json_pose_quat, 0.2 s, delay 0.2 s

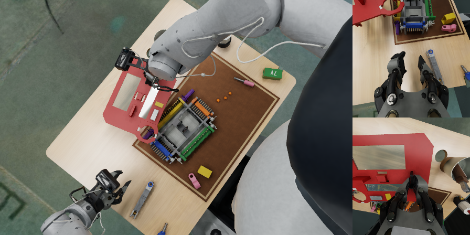R 488 -96 122, 30 9 -95, 25 -97 -1, 7. L 346 232 97, -11 -81 -57, -99 14 0, 30. Camera 224 105 1109, 10 -14 -98, -80 -60 0
{"right": {"position": [0.488, -0.096, 0.122], "rotation": [0.025, -0.979, -0.126, -0.157], "gripper": 0.007}, "left": {"position": [0.346, 0.232, 0.097], "rotation": [0.347, 0.583, -0.669, 0.305], "gripper": 0.030}}

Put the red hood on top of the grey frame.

{"right": {"position": [0.478, -0.090, 0.147], "rotation": [0.046, -0.948, -0.275, -0.157], "gripper": 0.000}, "left": {"position": [0.346, 0.233, 0.097]}}
